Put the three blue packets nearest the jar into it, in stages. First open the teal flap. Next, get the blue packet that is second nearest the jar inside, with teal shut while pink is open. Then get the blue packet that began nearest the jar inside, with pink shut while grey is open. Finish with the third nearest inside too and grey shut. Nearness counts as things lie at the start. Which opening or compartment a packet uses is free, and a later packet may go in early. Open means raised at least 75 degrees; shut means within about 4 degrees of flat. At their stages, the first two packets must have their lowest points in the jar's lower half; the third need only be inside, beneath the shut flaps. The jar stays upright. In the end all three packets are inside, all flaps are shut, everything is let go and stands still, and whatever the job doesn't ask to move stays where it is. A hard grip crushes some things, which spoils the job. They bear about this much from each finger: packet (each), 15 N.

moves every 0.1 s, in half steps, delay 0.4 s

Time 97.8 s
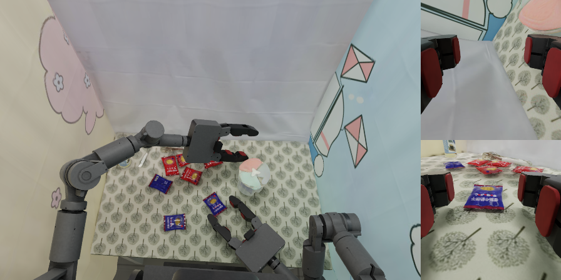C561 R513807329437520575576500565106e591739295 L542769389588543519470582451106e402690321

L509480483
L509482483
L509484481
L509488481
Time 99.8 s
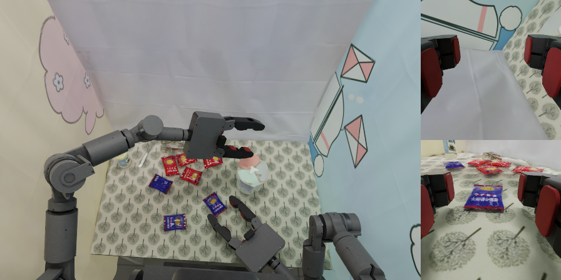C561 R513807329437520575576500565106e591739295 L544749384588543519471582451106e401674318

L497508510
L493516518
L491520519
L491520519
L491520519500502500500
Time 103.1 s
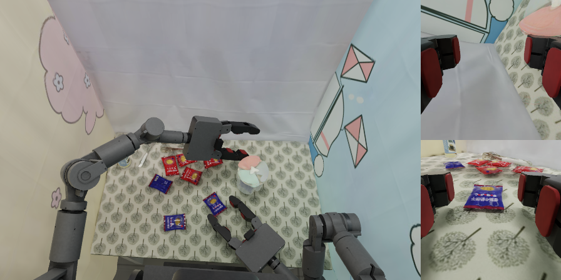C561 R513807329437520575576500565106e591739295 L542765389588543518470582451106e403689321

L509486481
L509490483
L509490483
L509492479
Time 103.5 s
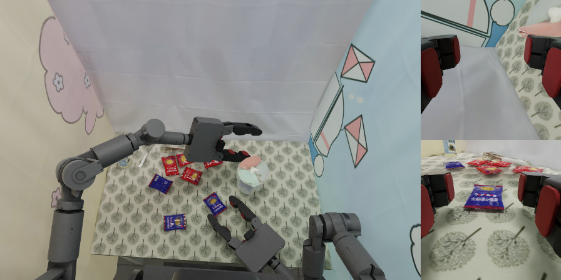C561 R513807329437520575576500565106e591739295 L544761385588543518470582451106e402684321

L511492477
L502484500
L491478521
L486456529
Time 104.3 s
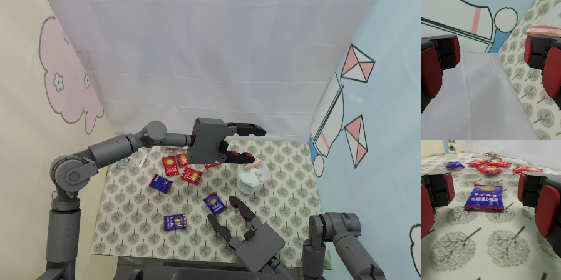C561 R513807329437520575576500565106e591739295 L546755382589543518471582450106e401678319

hold
hold
hold
L492478500500492500500
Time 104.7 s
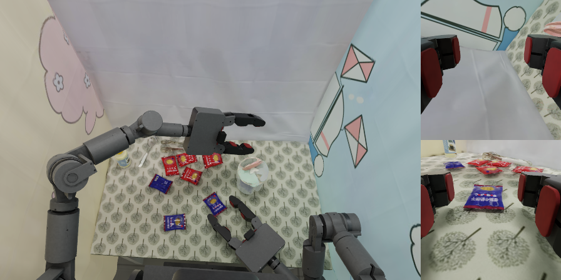C561 R513807329437520575576500565106e591739295 L544746387589542518471582451106e401674318

L484456501500482500500
L454434501503480512500
L428424494503486522500
L418416497503488524500
L420418495504488526500
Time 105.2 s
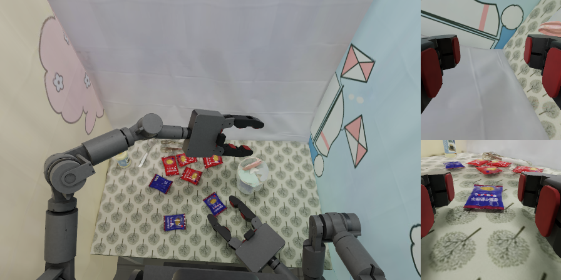C561 R513807329437520575576500565106e591739295 L543746385588544521472581449106e401669316

L419422489504488526500
L419420491504488526500e520426405
L419418493501488524500e515446417
L417422493504488526500
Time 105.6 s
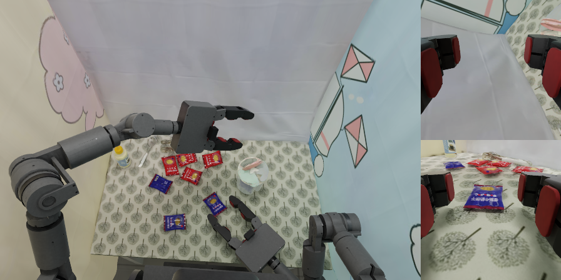C561 R513807329437520575576500565106e591739295 L529730385578554532467578447106e402644300

L419424493504488526500
L417426493502488526500
L417424491502488526500e506490474
L417426489502486526500e503496490
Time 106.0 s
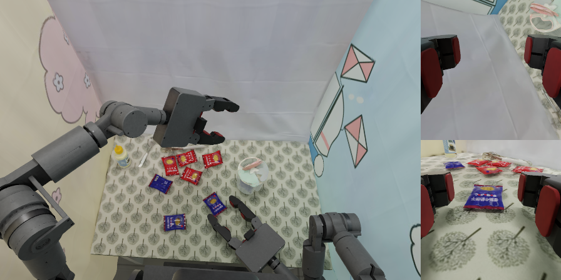C561 R513807329437520575576500565106e591739295 L511714383563567539458572444106e407629281

L412428495502486526500
L415428491502488526500
L454458497501494514500
L486494497
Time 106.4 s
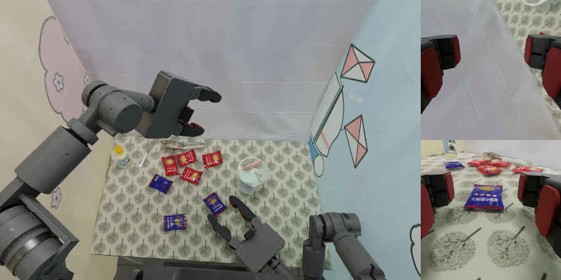C561 R513807329437520575576500565106e591739295 L494697381545577545451564441106e412625272

hold
hold
hold
R498502500500502500483
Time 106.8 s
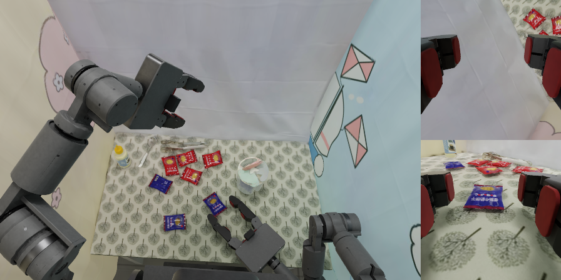C561 R513807329437520575576500565106e591739295 L481684380532581549447558438106e415625272

R498504500500502500483
R500504502500502500505
R498506500
R498506500
R498506500500502502505
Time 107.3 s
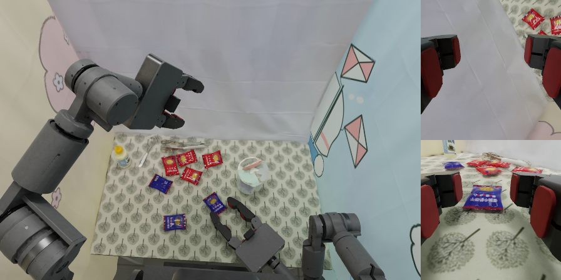C561 R513807329437519575577499564087e591739295 L481685380532582549446558438106e415626273

R498506500
R498506500
R500506500502502500500
R498506500
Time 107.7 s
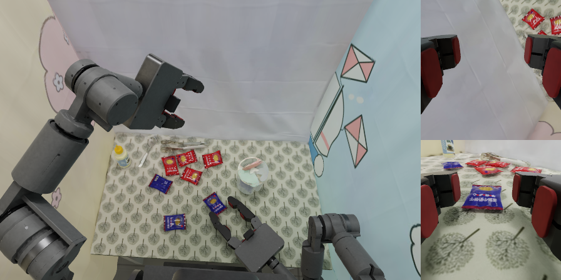C561 R513808329438519576577499564091e591740295 L481685380532582549446558438106e415626273

R498506498
R498506500500502502500
R498506500
R498506500500504500500
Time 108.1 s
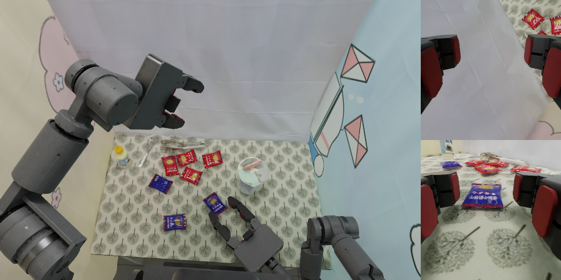C561 R513809329438518577578499563089e591742293 L481685380532582549446558438106e415626273

R498504500
R498506498
R500506500e508510494
R500506500500502502500e508512494
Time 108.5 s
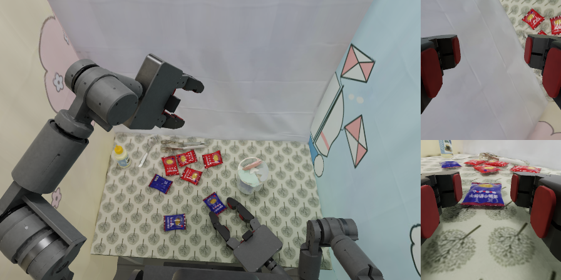C561 R512810330439517578579499562087e590743292 L481685380532582549446558438106e415626273

R498506500
R498506498
R498506500502502500500
hold
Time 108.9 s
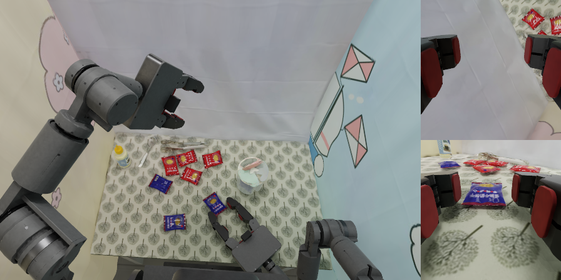C561 R512810330440516578579500561090e590745291 L481685380532582549446558438106e415626273

hold
R500504500
R500504498
R500504500
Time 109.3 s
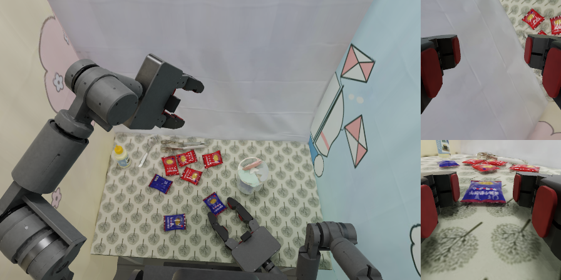C561 R512812330441516579580499560088e590746290 L481685380532582549446558438106e415626273

R500504500
R500504500
R500504498
R500506500
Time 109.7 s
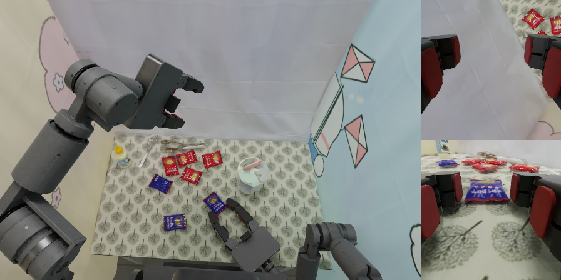C561 R512812330441515579580499560087e590747290 L481685380532582549446558438106e415626273

R500506500
R500504500
R500504500
R500504500
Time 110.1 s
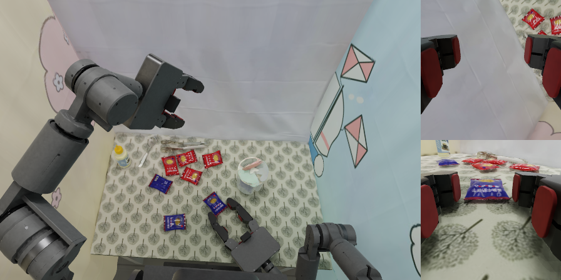C561 R512813330441515579580499560091e590747289 L481685380532582549446558438106e415626273

R500506498
R500506498
R500506498
R500506500
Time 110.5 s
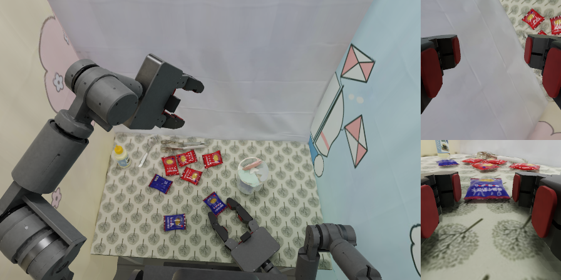C561 R512813330441515579580500560089e590748289 L481685380532582549446558438106e415626273

R500508500
R500508500
R500500500500500500500
hold
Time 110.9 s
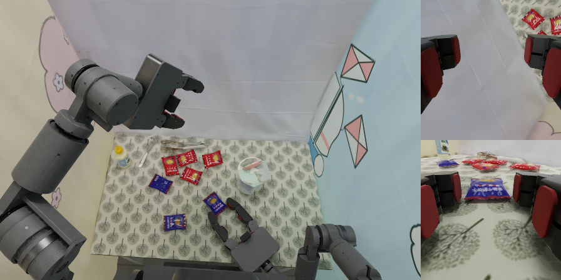C561 R511813330441515579580500560089e590748289 L481685380532582549446558438106e415626273

hold
hold
R500502500500500500495
R500504500500500500495
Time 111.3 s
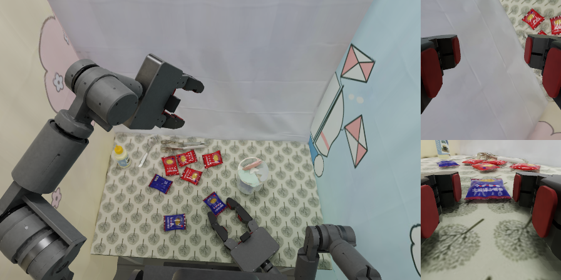C561 R511813330441514579580501560090e590748288 L481685380532582549446558438106e415626273

R500504500498500500492
R500504500498500500492
R500504500500500500492
R502502500500500500492
R502504498498500500492
R500502500500502500492
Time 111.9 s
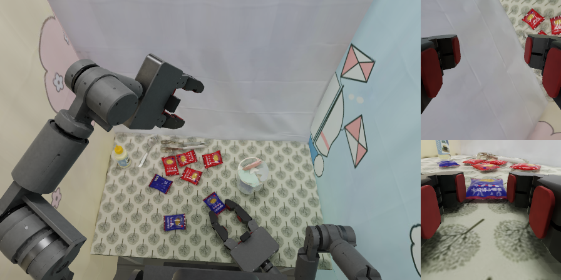C561 R511813330441514579580501560071e590748288 L481685380532582549446558438106e415626273

R500502500500502500492
R500502500500500500492
R500502500500500500492
R500500498498500500495
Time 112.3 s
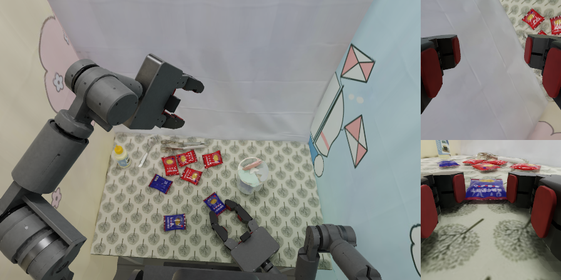C561 R511813330441514579580501560058e590748288 L481685380532582549446558438106e415626273

R500500498498500500495
R500500500500500500506
hold
hold
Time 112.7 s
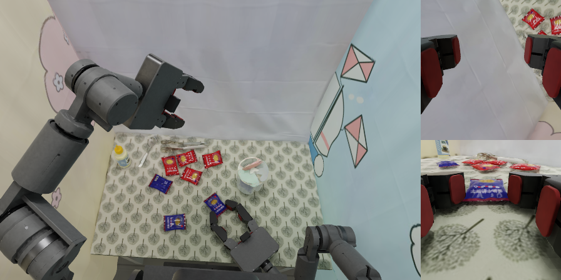C561 R511813330441514579580501560050e590749288 L481685380532582549446558438106e415626273

hold
R500490500
R502476500
R493454514511504491500
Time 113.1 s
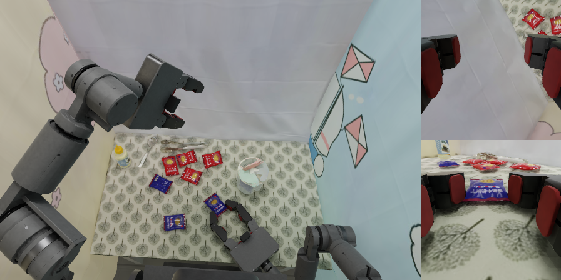C561 R511813330441514579580501560050e590748288 L481685380532582549446558438106e415626273

R482436529525506484500
R476436540527502476500
R473442544524496472500
R475446548524492470500e496442538
R475452546522492469500e504438538
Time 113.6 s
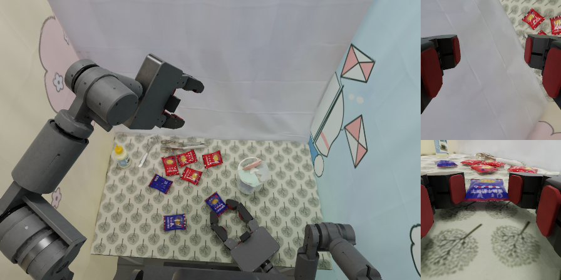C561 R511809331443514581581494558050e589746290 L481685380532582549446558438106e415626273

R475456544520492469500
R475458544520490469500
R479464543518490467500
R479464543518490467500e506424528
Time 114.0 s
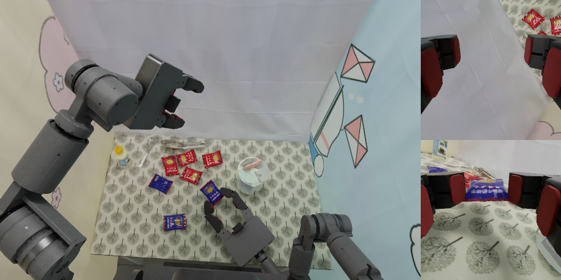C561 R505797340443511581575467557049e584736296 L481685380532582549446558438106e415626273

R478464539518490467500e511424523
R480466537518488469500
R482466539518488467500
R482466539518490467500
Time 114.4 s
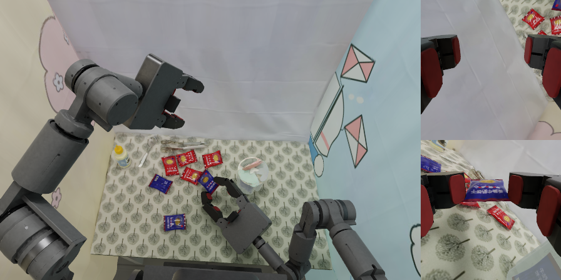C561 R500789349440514579560443556049e582720302 L481685380532582549446558438106e415626273

R484466537516490467506e510418505
R486466537516488465500e518414503
R488464535516488467500
R492466535516490467500
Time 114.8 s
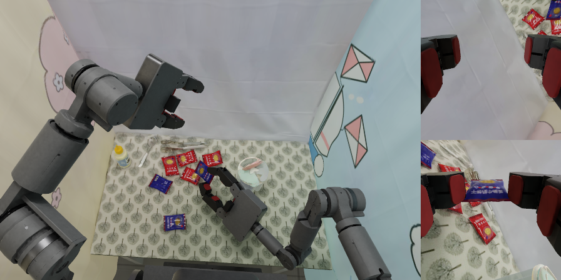C561 R497782357438519576539423551049e583702305 L481685380532582549446558438106e415626273

R496464536514490465500
R500466532512488465500e517408477
R508462532510490465500e526408470
R516460531508492463500
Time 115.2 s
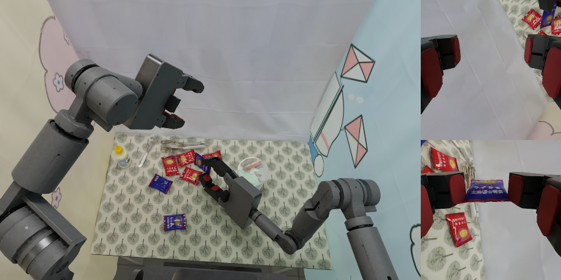C561 R494776365438527574514411544048e584684305 L481685380532582549446558438106e415626273

R534458526500496464500
R550452523494500466500
R543466513493504480500e527424446
R530480504492506493500e524460468
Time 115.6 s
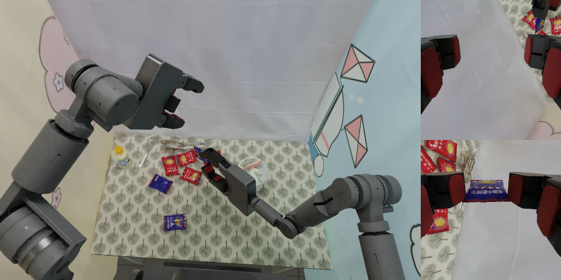C561 R494769371440537571486408537048e585663298 L481685380532582549446558438106e415626273

R526488500490506497500
R526488502490506495500
R524488503492506495500
R524486503490510499500
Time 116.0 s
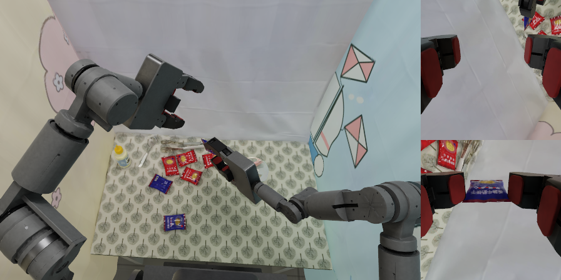C561 R502761376449550570470413540048e588644286 L481685380532582549446558438106e415626273

R526490498488512501500
R526490498488512501500
R526492500488512499500
R520492501490508499500
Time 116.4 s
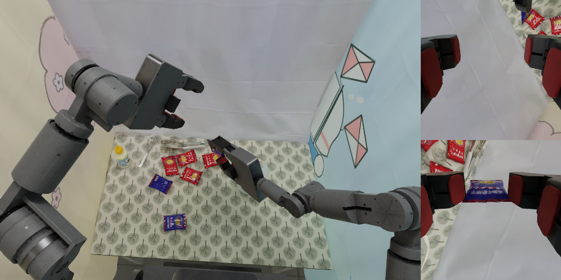C561 R508760375454557568469418548048e591638280 L481685380532582549446558438106e415626273

R520494499490510503500
R526494496488514503500
R526492498486516503500
R520492501488514503500
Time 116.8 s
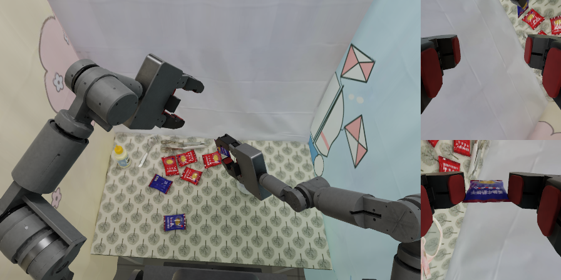C561 R513758375460564566473423558048e592634275 L481685380532582549446558438106e415626273

R522496499486514503500
R526496496484518503500
R526496498484520505500
R526496496484522505500
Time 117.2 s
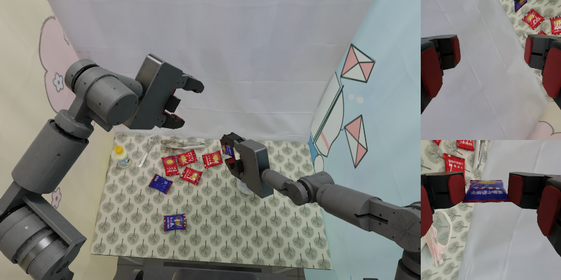C561 R518757375465569564481428567047e592631271 L481685380532582549446558438106e415626273

R528496496482524505500
R522498499486518505500
R520498497484520505506
R524500497482526505500
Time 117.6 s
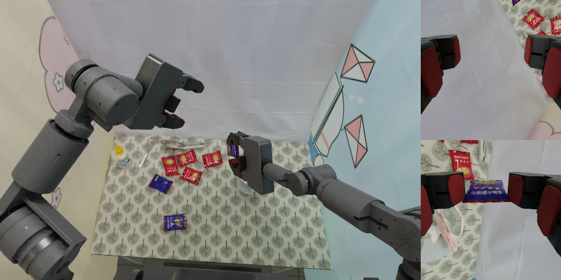C561 R524757374471575560493436577047e589629267 L481685380532582549446558438106e415626273

R514498499488518505500
R516500497486518505500e494506506
R518500497484524507500e491508511
R516500499488518505500
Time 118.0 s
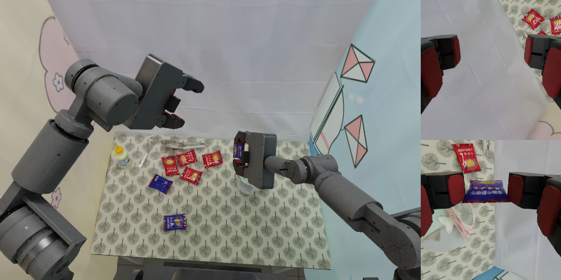C561 R529756374478581554508446584047e584629265 L481685380532582549446558438106e415626273

R514502497488518503500
R514502499486522505500
R510502497488520505500
R512502497488522505500
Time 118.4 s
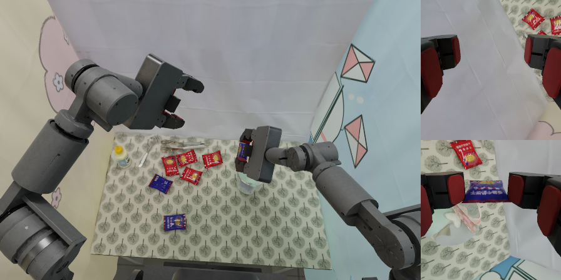C561 R533755374482585549524455586047e581630265 L481685380532582549446558438106e415626273

R512502497488522505500e503512520
R512502497488520505500e509510523
R506502498494512502500
R506502500494512502500
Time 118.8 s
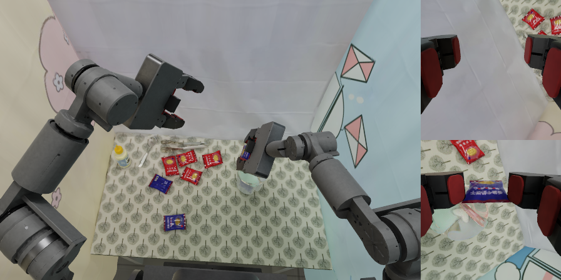C561 R536756374486589543538464585047e578632267 L481685380532582549446558438106e415626273

R508500502492518504500
R508502500490520505500
R506500498492514502500e509510519
R506502498494514502500e511510519
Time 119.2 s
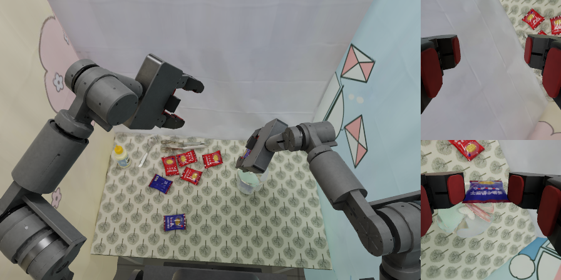C561 R538756373489592539550472582047e577635271 L481685380532582549446558438106e415626273

R504504498492516504500
R506502500492516504500
R504502500494514502500
R502502500496510500500
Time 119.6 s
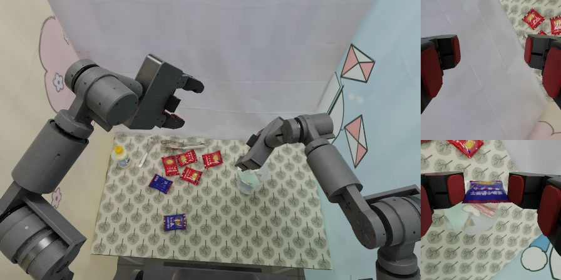C561 R539756373491593534560478577047e577637274 L481685380532582549446558438106e415626273

R502502500494512502500
R504502498492516504500e507514520
R504502498492518504500
R504502500494518502500
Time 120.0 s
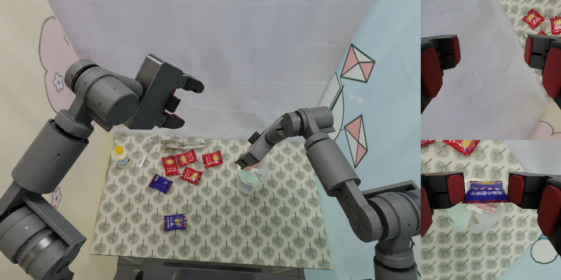C561 R541757373492595531569483570047e577640277 L481685380532582549446558438106e415626273

R504504500494520502500
R504504498492522504500
R504504498490522505500e506526530
R502504498490528505500e504534534
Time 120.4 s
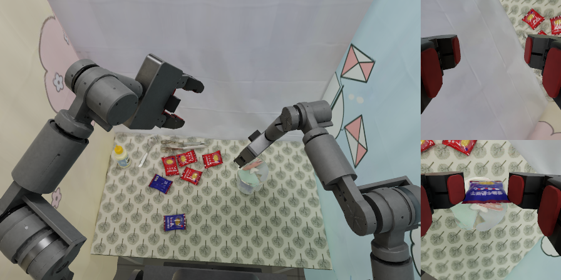C561 R541757373493596527577488562046e577643281 L481685380532582549446558438106e415626273

R504506496488534505500
R502504498492520502500
R502504498498506500500
hold
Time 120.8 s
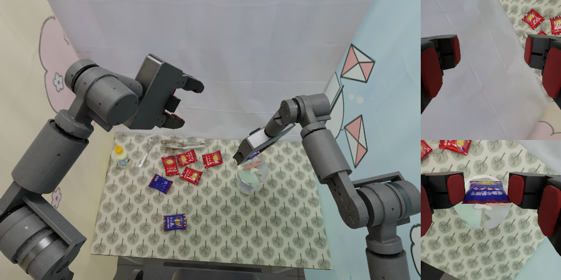C561 R542757373494597522587494549046e577647285 L481685380532582549446558438106e415626273

hold
hold
hold
hold
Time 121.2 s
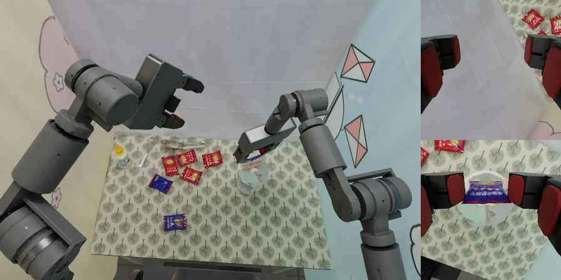C561 R543759372495598518593498537046e577652289 L481685380532582549446558438106e415626273

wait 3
R498512502498498498500
R498524504
R498520502498498498500
R500516500
R500518500
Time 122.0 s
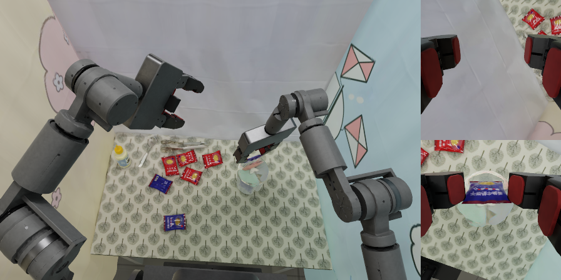C561 R543759372495598518593497538046e577652289 L481685380532582549446558438106e415626273

R500522502
R498524506
R498524506
R498528504498498498500e501522514
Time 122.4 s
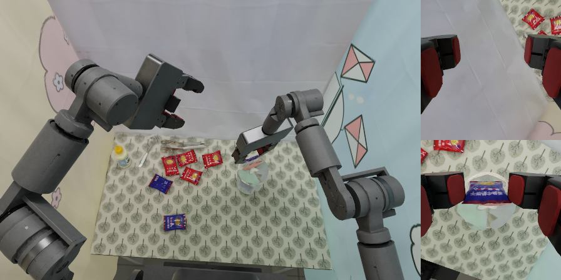C561 R542763372496598517592497538046e576656291 L481685380532582549446558438106e415626273

R498518502e503518514
R502518500
R500524502
R500516502
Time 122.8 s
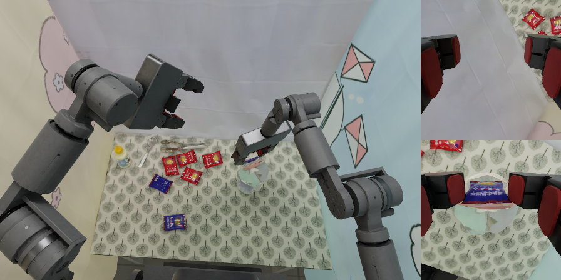C561 R542767374496598517592497539046e576657292 L481685380532582549446558438106e415626273

R500518500
R500524502
R500514502498500500540
R500502500498500500540e500510506
